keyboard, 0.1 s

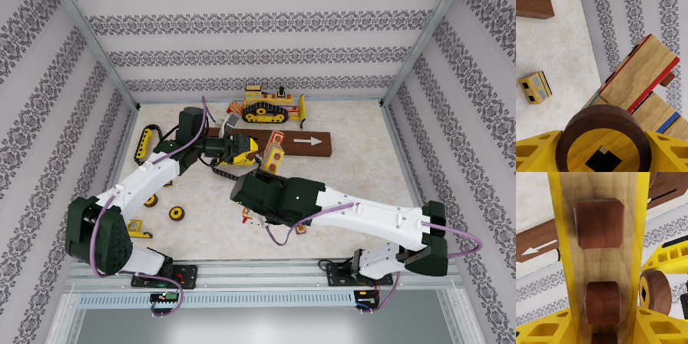R 18 597 323, -9 61 78, -93 -34 16, 31. L -28 596 407, 95 30 10, 32 -92 -23, 51. Camera 848, -1 87 49, 100 1 0

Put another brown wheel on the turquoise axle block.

R> x31 L> x40
